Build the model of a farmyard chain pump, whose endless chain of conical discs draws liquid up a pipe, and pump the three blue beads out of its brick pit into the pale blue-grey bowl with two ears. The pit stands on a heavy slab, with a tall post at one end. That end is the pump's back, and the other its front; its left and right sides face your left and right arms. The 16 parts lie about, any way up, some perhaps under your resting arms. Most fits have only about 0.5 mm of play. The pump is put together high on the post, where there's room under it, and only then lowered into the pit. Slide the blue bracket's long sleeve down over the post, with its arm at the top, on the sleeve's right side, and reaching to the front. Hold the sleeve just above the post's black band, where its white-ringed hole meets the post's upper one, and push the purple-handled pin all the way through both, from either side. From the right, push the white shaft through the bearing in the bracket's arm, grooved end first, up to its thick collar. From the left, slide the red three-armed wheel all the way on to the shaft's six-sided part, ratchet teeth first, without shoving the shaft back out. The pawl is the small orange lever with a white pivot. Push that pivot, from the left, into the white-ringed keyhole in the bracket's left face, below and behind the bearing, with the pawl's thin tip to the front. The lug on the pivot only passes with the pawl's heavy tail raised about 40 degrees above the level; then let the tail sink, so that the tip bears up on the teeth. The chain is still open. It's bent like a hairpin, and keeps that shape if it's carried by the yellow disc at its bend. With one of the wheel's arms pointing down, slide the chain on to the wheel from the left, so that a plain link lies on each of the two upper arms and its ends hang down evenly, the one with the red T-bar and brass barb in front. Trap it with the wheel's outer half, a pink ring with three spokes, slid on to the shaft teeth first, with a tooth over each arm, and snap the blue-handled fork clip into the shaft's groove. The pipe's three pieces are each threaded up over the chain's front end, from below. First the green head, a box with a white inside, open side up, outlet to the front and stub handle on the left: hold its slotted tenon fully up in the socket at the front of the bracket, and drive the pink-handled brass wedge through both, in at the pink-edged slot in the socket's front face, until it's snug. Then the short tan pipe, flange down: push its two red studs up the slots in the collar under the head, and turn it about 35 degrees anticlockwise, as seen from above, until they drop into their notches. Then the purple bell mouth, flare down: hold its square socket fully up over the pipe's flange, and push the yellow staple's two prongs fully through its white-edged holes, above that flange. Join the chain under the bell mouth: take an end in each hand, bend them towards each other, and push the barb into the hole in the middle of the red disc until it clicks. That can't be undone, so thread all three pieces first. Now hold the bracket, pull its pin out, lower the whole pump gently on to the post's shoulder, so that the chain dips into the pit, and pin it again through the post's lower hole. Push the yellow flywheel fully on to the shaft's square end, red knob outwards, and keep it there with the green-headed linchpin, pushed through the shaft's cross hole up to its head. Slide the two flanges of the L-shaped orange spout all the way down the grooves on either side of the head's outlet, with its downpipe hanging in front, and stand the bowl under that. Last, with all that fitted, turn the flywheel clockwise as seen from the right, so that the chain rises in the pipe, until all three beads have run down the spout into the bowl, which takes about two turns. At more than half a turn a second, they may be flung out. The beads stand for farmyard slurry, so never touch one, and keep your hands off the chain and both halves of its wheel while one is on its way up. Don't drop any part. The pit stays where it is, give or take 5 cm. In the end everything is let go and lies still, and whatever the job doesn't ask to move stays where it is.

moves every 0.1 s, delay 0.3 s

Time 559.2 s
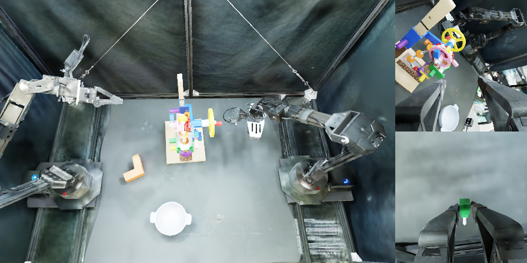C565 R562749366499600493515507599013 L444657345591541511540426446042

hold
hold
hold
hold
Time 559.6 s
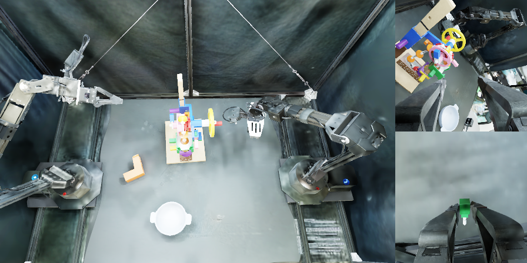C565 R562749367498600494515506599013 L444657345591541511540426446042

R494490497502498507490
R486479494504496515490
R483474491504494520490
R484475489503494520490
R485475489503495520490
R484476488503495520490
R484477487503495520490
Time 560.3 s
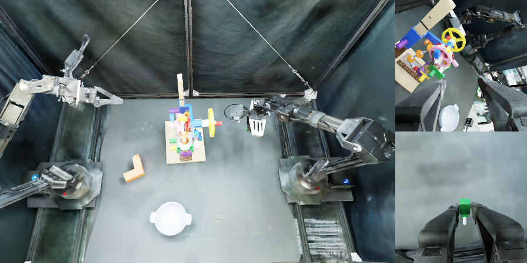C565 R557742366483599498510504599013 L444657345591541511540426446042

R484477488503495519490
R484476488503495520490
R483477489502495520490
R483477489502495520490
